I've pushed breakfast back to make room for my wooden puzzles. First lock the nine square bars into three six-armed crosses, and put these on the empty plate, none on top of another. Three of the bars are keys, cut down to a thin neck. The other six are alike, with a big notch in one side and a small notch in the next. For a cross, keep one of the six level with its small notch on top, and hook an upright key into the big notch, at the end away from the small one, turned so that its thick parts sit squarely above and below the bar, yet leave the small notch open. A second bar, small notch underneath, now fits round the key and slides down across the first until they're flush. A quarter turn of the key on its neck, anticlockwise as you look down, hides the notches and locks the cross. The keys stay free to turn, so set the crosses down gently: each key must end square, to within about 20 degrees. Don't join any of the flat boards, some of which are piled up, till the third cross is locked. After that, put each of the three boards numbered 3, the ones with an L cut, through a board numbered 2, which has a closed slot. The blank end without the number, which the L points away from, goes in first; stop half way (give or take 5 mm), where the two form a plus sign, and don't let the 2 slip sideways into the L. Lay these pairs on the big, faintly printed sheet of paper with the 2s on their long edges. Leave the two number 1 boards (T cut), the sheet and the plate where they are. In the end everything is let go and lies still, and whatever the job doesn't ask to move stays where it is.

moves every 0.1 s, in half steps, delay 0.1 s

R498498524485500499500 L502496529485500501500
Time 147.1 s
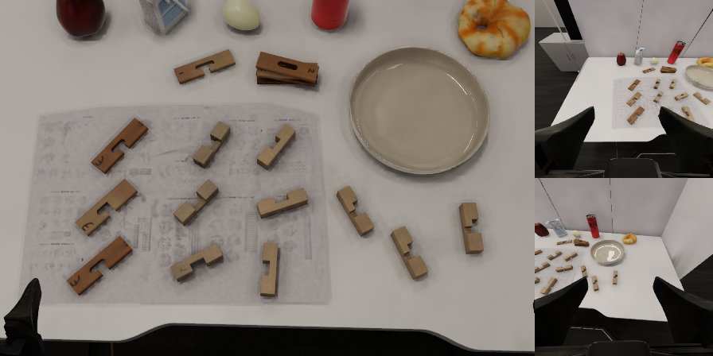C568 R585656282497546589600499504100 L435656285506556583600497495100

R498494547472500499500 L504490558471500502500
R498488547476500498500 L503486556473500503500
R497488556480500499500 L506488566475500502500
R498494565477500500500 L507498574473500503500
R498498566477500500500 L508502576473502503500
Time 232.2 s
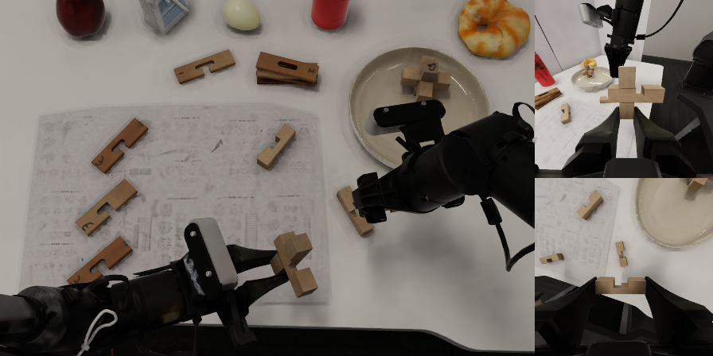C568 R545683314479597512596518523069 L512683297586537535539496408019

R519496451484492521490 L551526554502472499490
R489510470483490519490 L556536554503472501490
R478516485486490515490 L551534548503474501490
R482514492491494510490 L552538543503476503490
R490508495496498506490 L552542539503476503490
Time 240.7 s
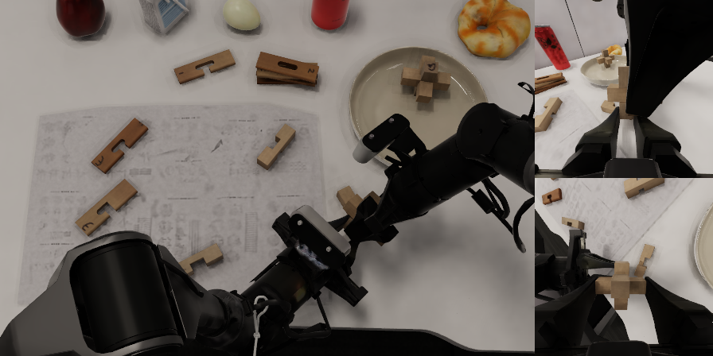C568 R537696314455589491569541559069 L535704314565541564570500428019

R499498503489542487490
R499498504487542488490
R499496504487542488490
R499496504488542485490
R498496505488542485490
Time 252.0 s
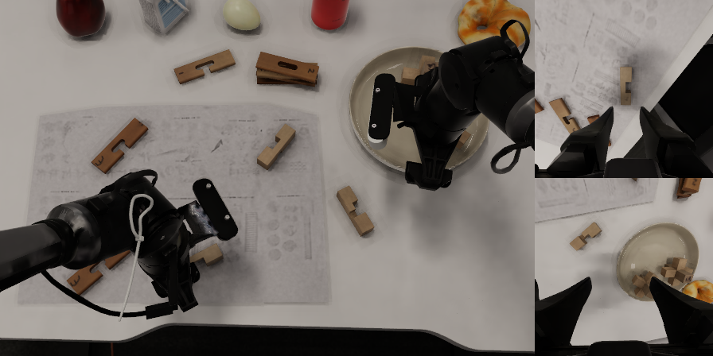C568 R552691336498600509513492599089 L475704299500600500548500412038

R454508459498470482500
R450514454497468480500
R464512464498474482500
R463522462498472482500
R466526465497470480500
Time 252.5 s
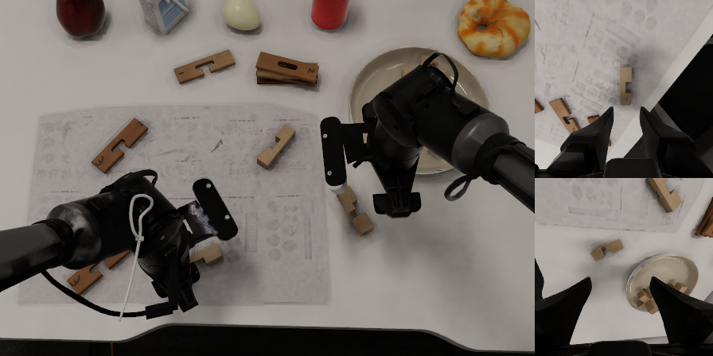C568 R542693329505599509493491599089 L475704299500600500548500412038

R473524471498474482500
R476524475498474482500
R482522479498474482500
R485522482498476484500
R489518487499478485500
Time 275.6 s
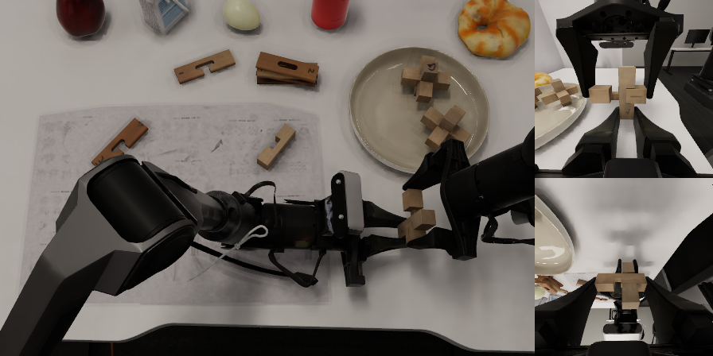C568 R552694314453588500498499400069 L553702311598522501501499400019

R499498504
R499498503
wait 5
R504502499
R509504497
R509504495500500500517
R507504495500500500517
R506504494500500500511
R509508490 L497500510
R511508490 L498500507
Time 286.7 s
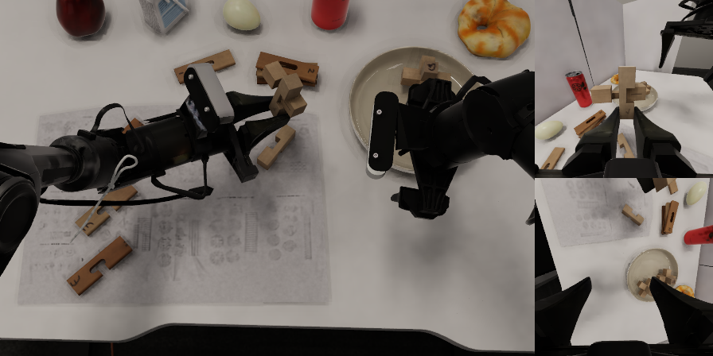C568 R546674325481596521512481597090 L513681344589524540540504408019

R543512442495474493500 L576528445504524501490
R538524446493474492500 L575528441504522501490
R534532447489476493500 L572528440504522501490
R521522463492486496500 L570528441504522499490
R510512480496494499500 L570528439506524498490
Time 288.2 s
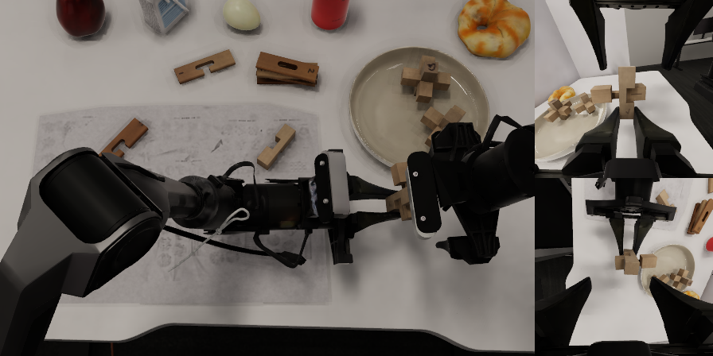C568 R555678313483598513492485598090 L548693317598521507504514401019

L521514476503508497490
L518512479501508497490
L518512479502508499490
L517512477502508499490
L515514478502508499490
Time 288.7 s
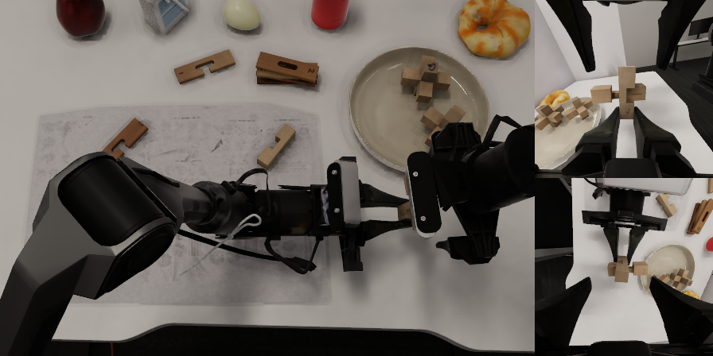C568 R555678313483598513492485598090 L552694314598519505502515401019

L510514480
L505512483
L503510486
L503510486
L503510486
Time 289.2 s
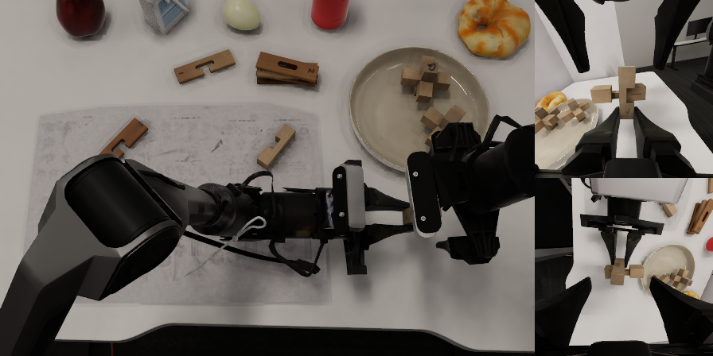C568 R555678313483598513492485598090 L553695313598519503500516401019

L502508489
L501504491
L501502496
hold
hold
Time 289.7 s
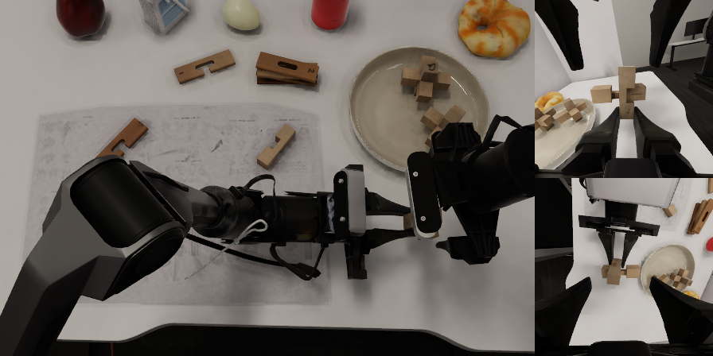C568 R555678313483598513492485598090 L554696312598519502499516401019

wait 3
R496514499497500499500
R490526501
R490526501
R491530505
R492528507
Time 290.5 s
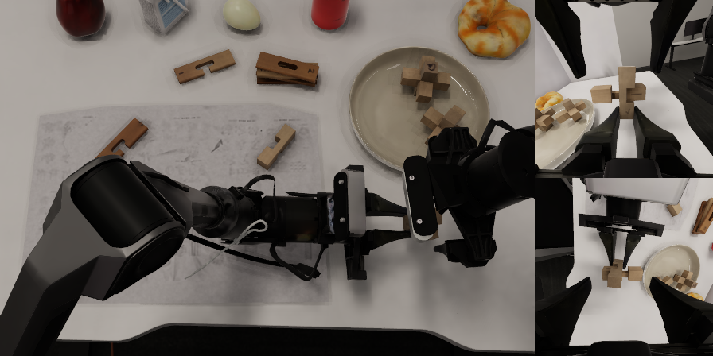C568 R555681313483598512491487599090 L554696312598519502499516401019

R492528507
R492524507
R492522507
R490522508
R491520505
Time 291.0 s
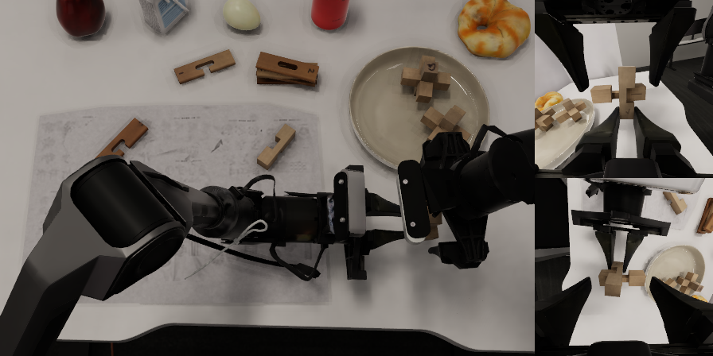C568 R554685313484598512491487599090 L554696312598519502499516401019

R491518505
R493514505
R493510505500500500467
R494508502500498500467
R494506502500498500481
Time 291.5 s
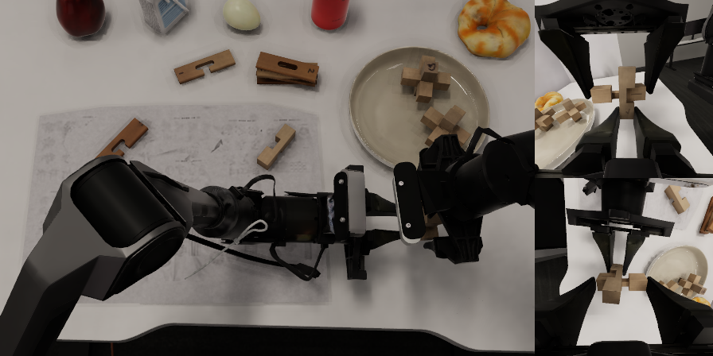C568 R554687313484598512491487599069 L554696312598519502499516401019

R494506502500500500488
R494506502500500500488
R495506504500500500488
R497504503
L500496500
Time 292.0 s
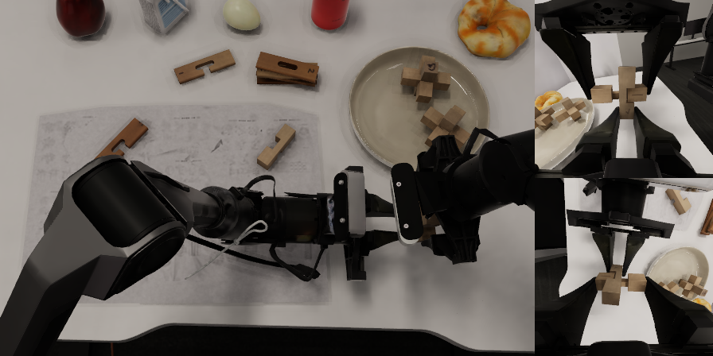C568 R553688314484598511491487599069 L554697312598519502499515401019

L500494500
L500494500
L500494500
L500494500
L500494500
L500494500
L500496500
L500496500
L500496500
L502496499
L502496499
L500496500
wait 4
R506500500499510503490
R511500500498520505490
R511500500498520505490
R508502497499514504490
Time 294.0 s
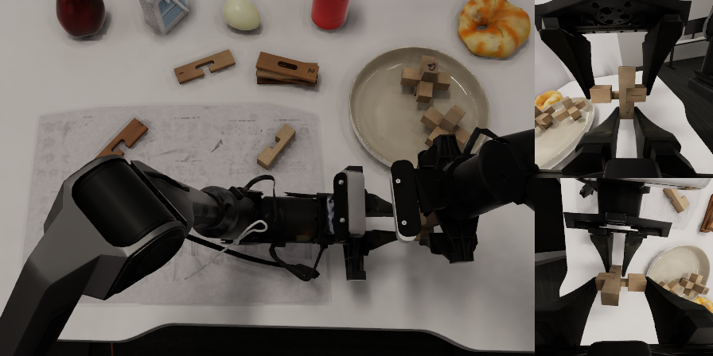C568 R553688314483598512497487599069 L553697312598520502499515401019

R505502496499506503490
R505500496
R507500495
R507500495
R507500495
R507500495
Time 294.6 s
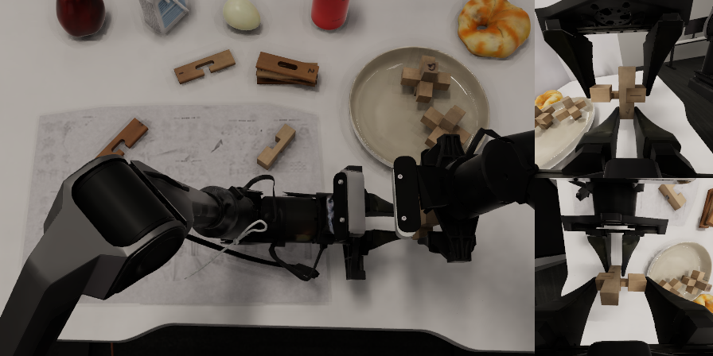C568 R553688314482598512500488599069 L553697312598520502499515401019

R505500496
R505502496
R505502496
R503502497
hold
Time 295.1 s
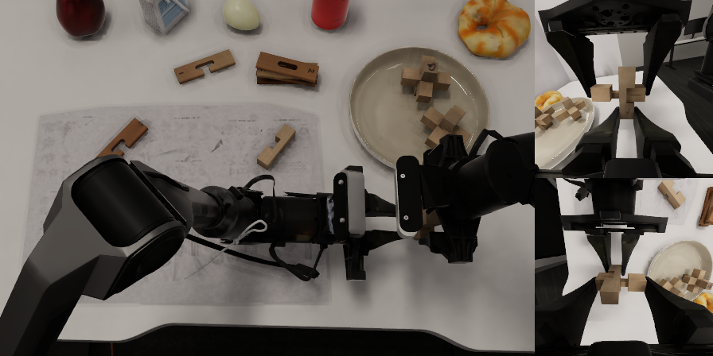C568 R554688314482598512501488599069 L553697312598520502499516401019

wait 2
R501502491
R500504483
R500504483
R498504488
R494502496499500496490
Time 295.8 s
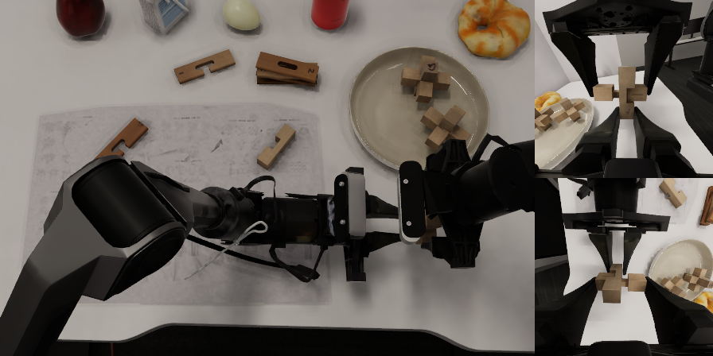C568 R554688313481597513501487599069 L554697311598520501498516401019

R492500501498500494490
R487498500
R484496503
R481494507499498503490
R479492507498498507490
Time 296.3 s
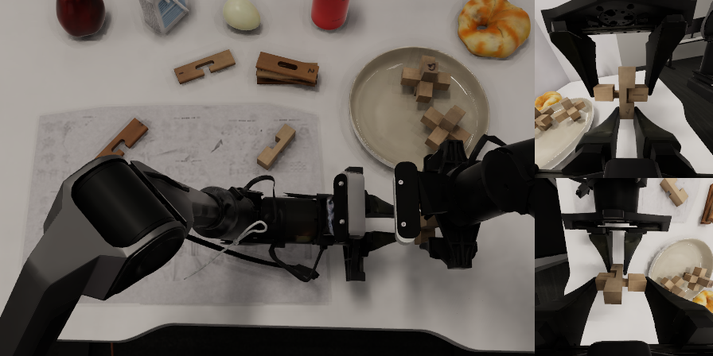C568 R554688313484598513501487599069 L553697311598520501498516401019

R483492506
R482494504498498501490
R487494511499498496490
R492494518499500492490
R493496517500500494490
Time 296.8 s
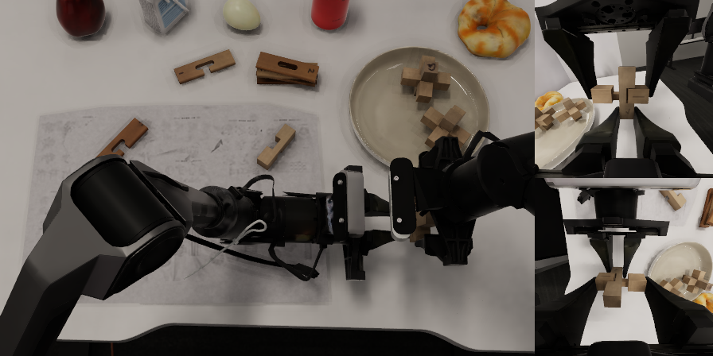C568 R552687314484598512501488599069 L553696312598519502499516401019

R496494518500500500490 L501502497
R499494520500500506490 L502502495
R499494520502498506490 L502502495
R495494517 L502502495
R492494513 L502502495
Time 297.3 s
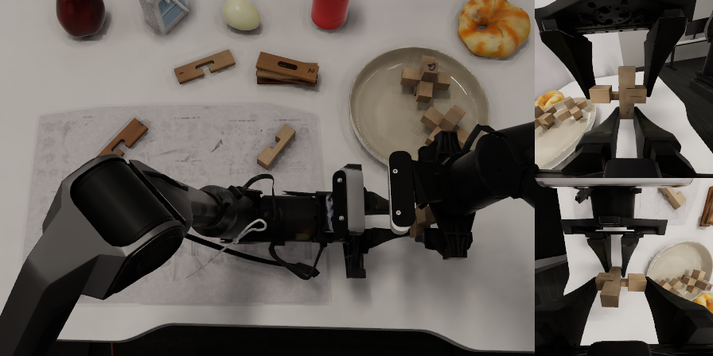C568 R552687315483598511501489599069 L553696312598519503500515401019

R493494511 L502502495
R494496506 L501502496
R494496506 L501500496
R494496508 L501500496
R494496506
R494496506
R494496508
R494496508
R494496506
R494496506
R496496508
R496496508
R496496508
R496496506
R498496505
R498498507
R498498505
R498498505
R498498505
R499498504
R500498500
R499500496
R499500496503500501514
R499500498503500501512
R501496496500500500513
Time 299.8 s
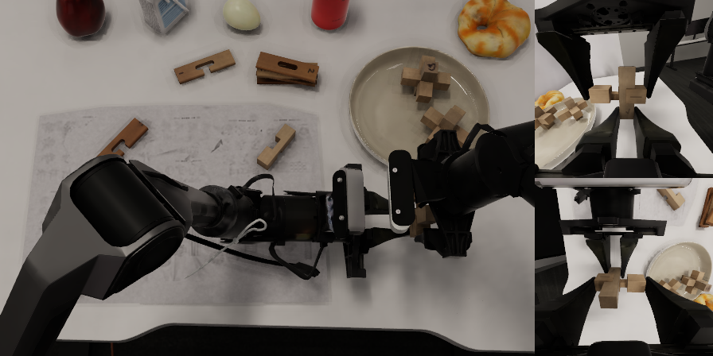C568 R552687315483598512501488599076 L554695312598518502499515401019

R504494492498500501505 L497510503
R510468488 L496514506
R517440483 L494512508
R518446485 L471504525498490505490
R514468486 L446498540494486508490
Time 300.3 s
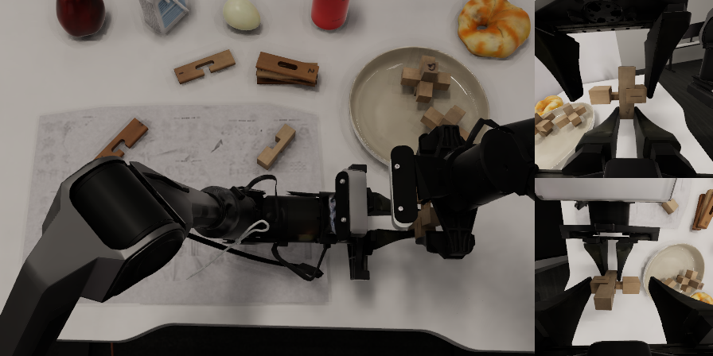C568 R552681315481597513501487599085 L554693312599516502499516401018

R512488487 L429492551493482509490
R512498481494500496500 L442496546494484508490
R512502479492500496500 L440490553494480506490
R512502479492500496500 L434486560493478505490
R510502481494498496500 L424482566491476505490
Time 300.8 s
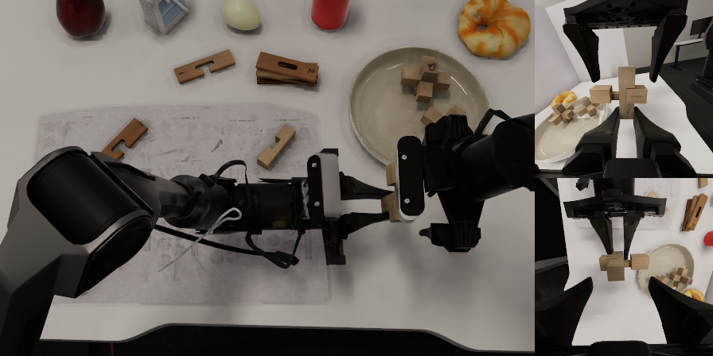C568 R552679316481597515502485599085 L544689317598519508505517402018

R509504484494498496500 L418480568491474503490
R507506489 L417480566491474503490
R504506492 L417482564492474503490
R497486503501504502500 L416482562492474503490
R490466514506510504500 L413482561492472503490
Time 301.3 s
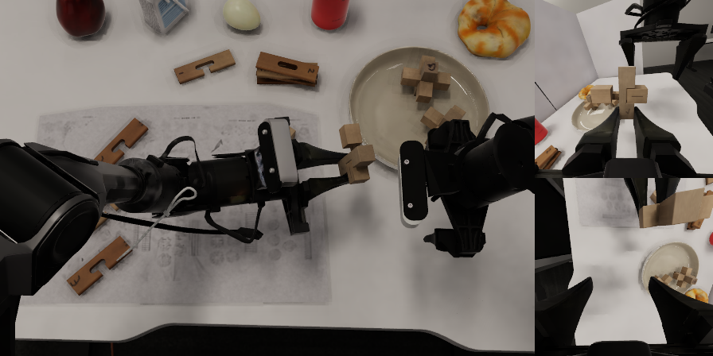C568 R553679314482598512501488599085 L529682328596519521518516403018

R484450521509514507500 L415482558492472503490
R469454539510520509500 L411484555492472503490
R456468550508524510500 L410484551492472503490
R448480557506526511500 L409484549492472503490
R441498559500528511500 L407484548492472501490
